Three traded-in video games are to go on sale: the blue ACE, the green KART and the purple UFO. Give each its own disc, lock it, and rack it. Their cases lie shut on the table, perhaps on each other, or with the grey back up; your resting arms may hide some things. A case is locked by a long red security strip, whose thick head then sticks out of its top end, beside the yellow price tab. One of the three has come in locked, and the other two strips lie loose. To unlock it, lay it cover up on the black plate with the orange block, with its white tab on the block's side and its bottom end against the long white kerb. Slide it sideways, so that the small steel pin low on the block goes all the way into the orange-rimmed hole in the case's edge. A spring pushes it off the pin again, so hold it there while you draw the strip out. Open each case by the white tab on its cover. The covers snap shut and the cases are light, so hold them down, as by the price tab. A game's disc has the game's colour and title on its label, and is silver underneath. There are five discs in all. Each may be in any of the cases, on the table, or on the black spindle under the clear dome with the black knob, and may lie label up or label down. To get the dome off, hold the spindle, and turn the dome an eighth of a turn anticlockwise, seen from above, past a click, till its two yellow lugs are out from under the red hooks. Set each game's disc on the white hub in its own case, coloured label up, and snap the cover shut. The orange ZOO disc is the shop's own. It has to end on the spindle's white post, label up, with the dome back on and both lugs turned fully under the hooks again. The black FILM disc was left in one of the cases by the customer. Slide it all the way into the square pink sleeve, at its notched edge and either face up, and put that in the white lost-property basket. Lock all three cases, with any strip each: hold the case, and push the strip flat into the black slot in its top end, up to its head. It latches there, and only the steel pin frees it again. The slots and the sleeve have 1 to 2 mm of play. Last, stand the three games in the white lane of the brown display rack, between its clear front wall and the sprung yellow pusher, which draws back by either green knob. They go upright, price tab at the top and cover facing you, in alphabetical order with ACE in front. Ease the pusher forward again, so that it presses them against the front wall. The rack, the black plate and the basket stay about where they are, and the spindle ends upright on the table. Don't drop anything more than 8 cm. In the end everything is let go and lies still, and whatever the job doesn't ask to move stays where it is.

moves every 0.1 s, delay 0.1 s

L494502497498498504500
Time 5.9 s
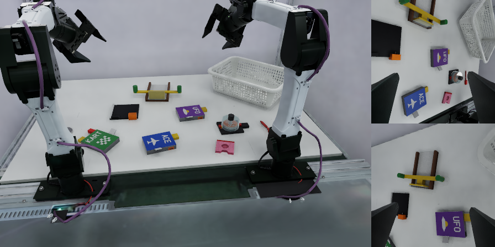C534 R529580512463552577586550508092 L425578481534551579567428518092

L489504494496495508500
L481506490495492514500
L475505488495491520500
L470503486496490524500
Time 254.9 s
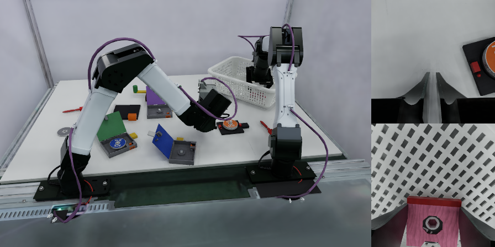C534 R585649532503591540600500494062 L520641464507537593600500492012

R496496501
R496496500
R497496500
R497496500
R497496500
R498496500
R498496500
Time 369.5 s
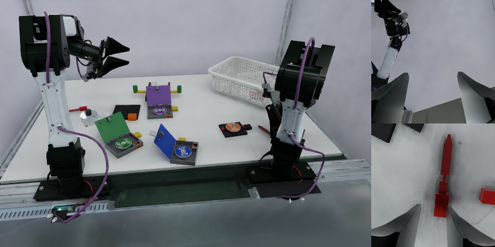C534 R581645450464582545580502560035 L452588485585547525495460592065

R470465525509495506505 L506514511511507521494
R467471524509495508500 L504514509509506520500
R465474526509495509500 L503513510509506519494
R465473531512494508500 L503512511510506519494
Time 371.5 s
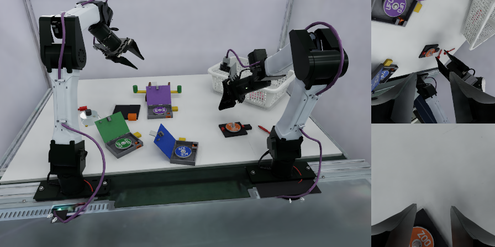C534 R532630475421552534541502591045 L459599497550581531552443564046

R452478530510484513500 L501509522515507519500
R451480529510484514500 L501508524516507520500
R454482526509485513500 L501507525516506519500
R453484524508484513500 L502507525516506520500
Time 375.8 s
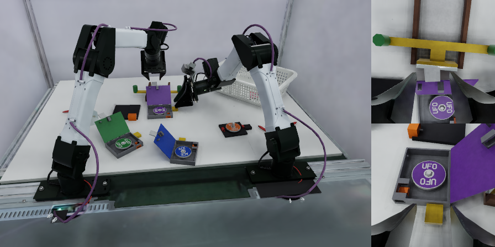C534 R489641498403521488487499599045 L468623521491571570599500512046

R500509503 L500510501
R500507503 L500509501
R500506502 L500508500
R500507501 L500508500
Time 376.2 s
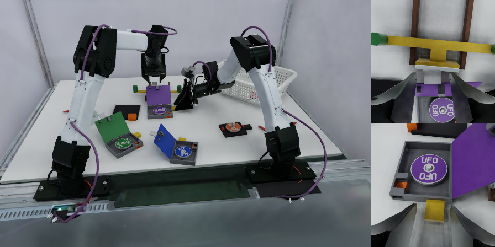C534 R489644498403521488487500599045 L468626521491571570599501512046

R500509501 L500509500
R500507500 L500506501
R500505500 L500503501
R500503500
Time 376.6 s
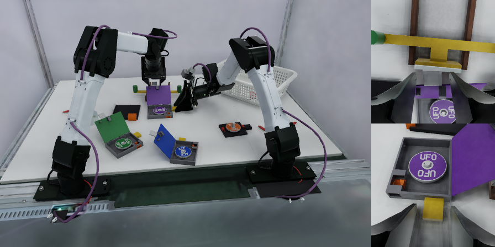C534 R489646498403521488487499599045 L468629521491571570599501512046

hold
R501502499
R501502499
R501503499
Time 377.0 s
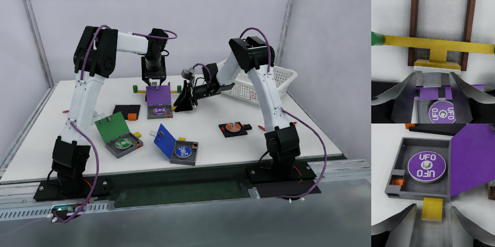C534 R489646498403521488487498599045 L468629521491571570599501512046

R501503498
R501503498
R501503498
R501502499
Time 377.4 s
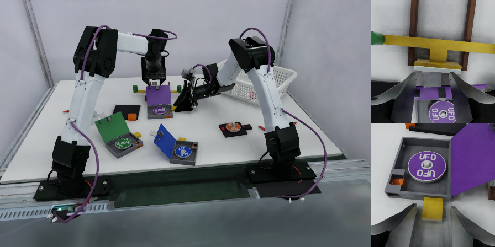C534 R489646498403520488487497599045 L468629521491571570599501512046

hold
hold
hold
R500500501500500499460 L500499500500501500460
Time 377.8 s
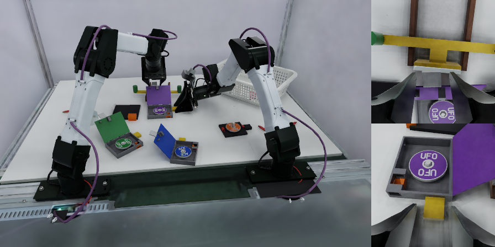C534 R489647498403520488487498599045 L468629521491571570599500512046

R500500501500500499460 L500499500500500500460
R500500501500500499468 L500499500500500500468
R500500501500500500477 L500498500500500500479
R500500501500500500477 L500498500500500500479
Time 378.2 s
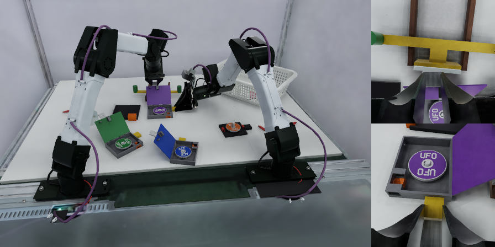C534 R489647498403521488488498599024 L468629521491571570599500512022

R500500501500500500477 L500499500500500500479
L500495494499500500505
L500491488498500500500
L501486481
L502481473
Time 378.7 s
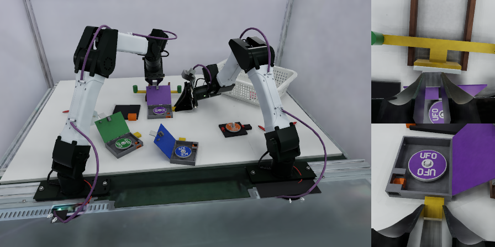C534 R489647498403521488487498599024 L468629521491571570599500512022

L503478464497500499500
R500500503 L506475459
R502500505 L509477456
R502500506 L510481455
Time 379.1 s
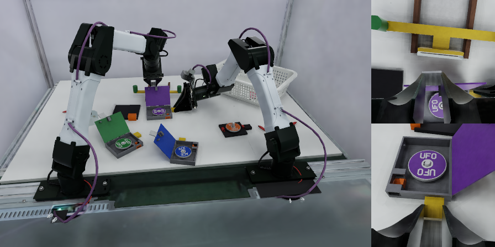C534 R488647496403520486486500599024 L468627514491572569599500514022

R502500506 L510487456
R501500506 L510492457497501499500
R501500506 L510498458497501499500
R501499506 L510503458497501499500
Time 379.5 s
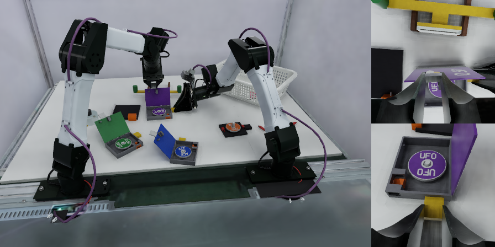C534 R488647496403520485485500599024 L469624504491572569599499513022

R501499506 L510509458496501499500
R501499506502502499490 L510515458495501499500
R501500506502503499490 L510521459494501499500
R501500506502502499490 L510528459493501499500
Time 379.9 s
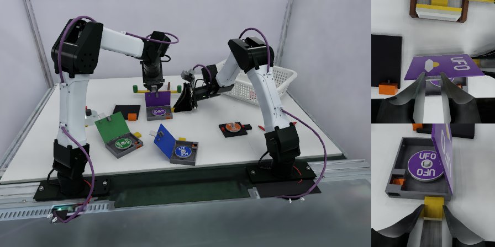C534 R488647495403519485485500599024 L470625497491570571599499514022

R501500506502502499490 L510535460491502499500
R501500505 L510542461490502499500
R501500505 L509548464489502499500
R501500504 L508550467488502500500
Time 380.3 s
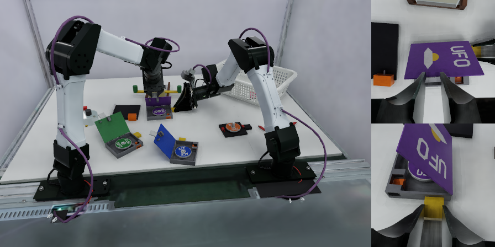C534 R488647496403520486486500599024 L471628491492569572599498513022

L506545473489501500500
L504537479490501500500
L503534483491500500500
L503533485491500500500
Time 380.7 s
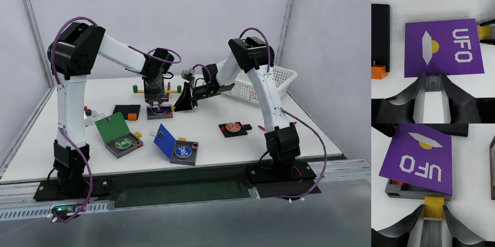C534 R488647497403521487487499599024 L472636487492571570599499512022

R500500498 L502533485491500500500
R499500497 L502534485491500500500
R499500497 L501533485491500500500
R499500497 L501532487492500500500
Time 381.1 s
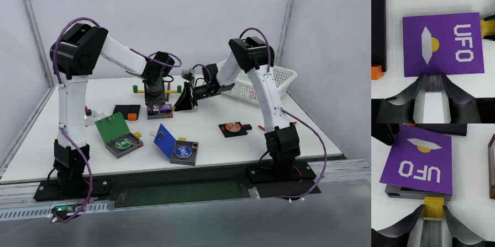C534 R489647498403521488487499599024 L472639486492572568599500511022

R499500497 L501528488493500500500
R499500497 L500520490494500500500
R499500497 L498515491495500501500
R499500497 L498515490495500501500
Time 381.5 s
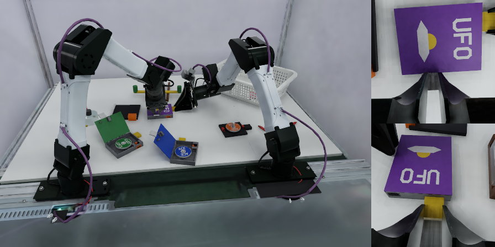C534 R489647498403521488487498599024 L473643485494575566599498511016

R499499497 L498514490495499501500
R499500497 L498514490495499501500
R499500497 L497514490495499502500
R499500497 L497514490495500502500
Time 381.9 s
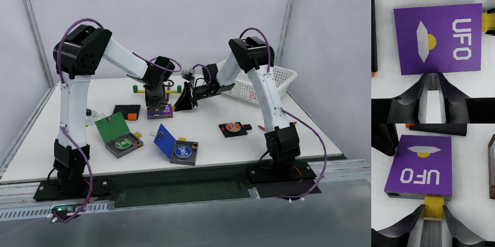C534 R489647498403521488487498599024 L473643485494574567599498511016

R499500497 L497513490495500502500
R499500497 L497512490495501503500
R500500497 L497512490495501503500
R499500497 L497511490495501503500
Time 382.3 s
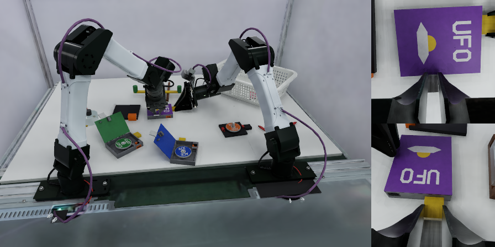C534 R489647498403521488487498599024 L473644485494574567599497513016

R500500497 L497510490495501502500
R500500497 L497510491495501502500
R500500497 L497510491495501502500
R500500497 L497510490495501502500
R500500498 L497510490495501502500
R500500498 L497510490495501502500
L497510490495501502500
L497510490495501502500
L497510491495501502500
L497510490495501502500
R500500499500500500523 L497510490495501502529
R500500499500500500523 L497510490495501502529
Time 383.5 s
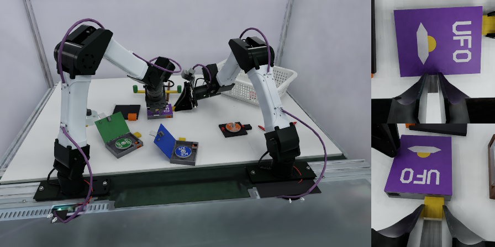C534 R489647498403521488487498599024 L474644486494574567599496513020

R500500499499500500521 L495511490495501504521
R501500496497500500500 L487512491494500506500
R501501496496500500500 L486512491494500506500
R501500496496500500500 L486512491494500506500
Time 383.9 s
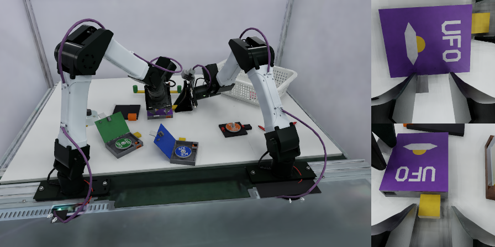C534 R489647499403521489488495599045 L477644485498574568599493511044

R500501496496500500500 L486511491494500507500
R500496496496499499500 L484506489493500508500
R501492496496499499500 L483501487492499508500
R501484496496499499500 L483491487492500508500
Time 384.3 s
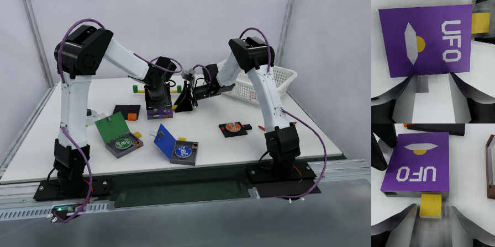C534 R489647498403521489488497599045 L476644485498574567599493511045

R500477498 L483481488493500508500
R508468500501502500500 L487479493496499506500
R517460504504505501500 L492475501502497502500
R528457501507509500500 L501469514508497498500
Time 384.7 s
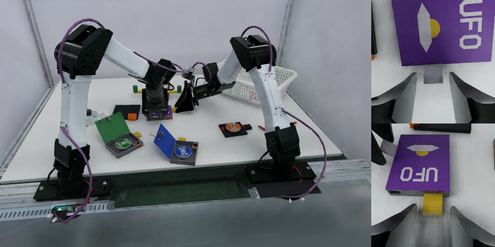C534 R490645495404523488489504599045 L471647477491582556599504510045

R536459502508512500500 L506467520511498496500
R535467502507512499500 L507467522512498496500
R534473499507513499495 L508467523513499496500
R534478497506513499495 L508466524513499495500
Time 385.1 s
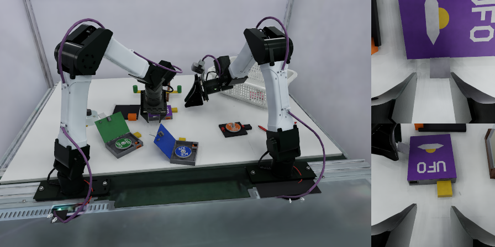C534 R501636492404526499499502600044 L470648476489584554599506511045

R534481494506513499495 L508466524513499495500
R535479496507513499500 L508466524513499495500
R535479497508513498500 L508466524513499495500
R537481494508513498500 L508467523513499496500
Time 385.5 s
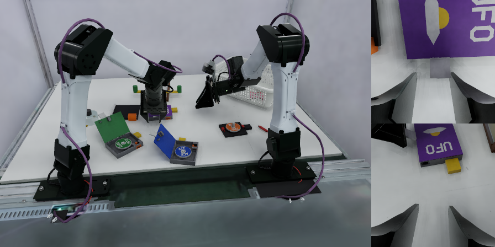C534 R512635486405531511512504599040 L470648476489584554599506511045

R526483500507510499500 L507469522512499496500
R527487497505510499500 L504477517510499497500
R529490494504510498500 L501489509505499500500
R537493486502512497500 L498500502
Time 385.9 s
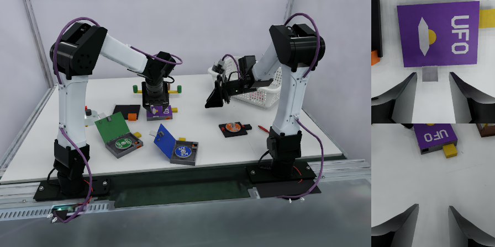C534 R522632482408533522524501597040 L473639481493578563599499512045

R528490493503509498500 L497505499
R527491493504508498500 L498506498
R529495490503508498500 L499506498
R537499483501510497500 L499506497
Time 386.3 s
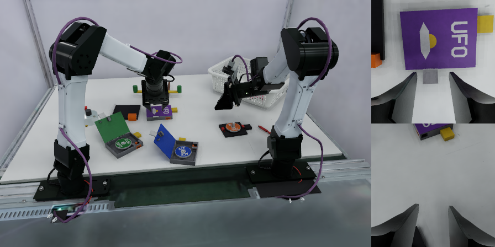C534 R531631476412536531534501594040 L473638482492576564599499513045

R528495489502507498500 L499506497
R527494490503507498500 L499506497
R529497486502507498500 L499506497
R534499482502508498500 L499505498
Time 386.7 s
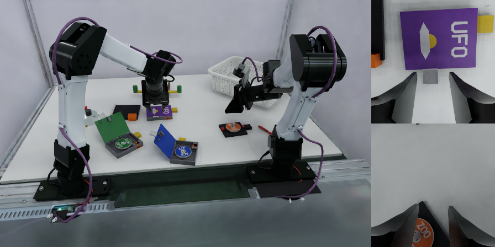C534 R541632471417538540544502590040 L473638482492577564599500513045

R536496480503509498500 L499503498
R534496479504508498500
R522497482503503499500
R521498483502503500500
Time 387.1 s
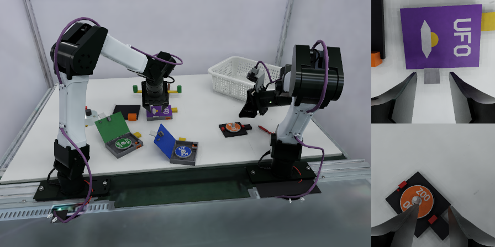C534 R554632465426542553558499582040 L472640482491577563599501513045

R523499484501503501500
R530498484502506501500
R530496484504506500500
R524494486505504501500
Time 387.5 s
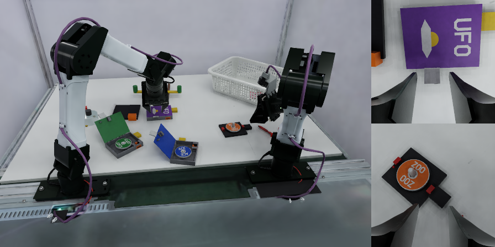C534 R564635460433545559566500575040 L472640482491578563599501513045

R522493489506503501500
R525492492507504501500
R527491496508505500500
R521488502510503499500
